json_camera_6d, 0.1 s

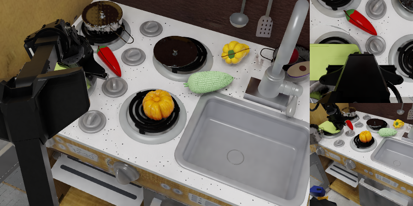R -128 -50 741, 15 36 92, 92 29 -26, 10. Camera 672, 0 -60 -80
{"arm": {"position": [-0.128, -0.050, 0.741], "rotation": [0.357, -0.889, 0.287, 0.922, 0.285, -0.262], "gripper": 0.010}}

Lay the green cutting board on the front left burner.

{"arm": {"position": [-0.132, -0.045, 0.748], "rotation": [0.351, -0.890, 0.290, 0.924, 0.280, -0.259], "gripper": 0.000}}
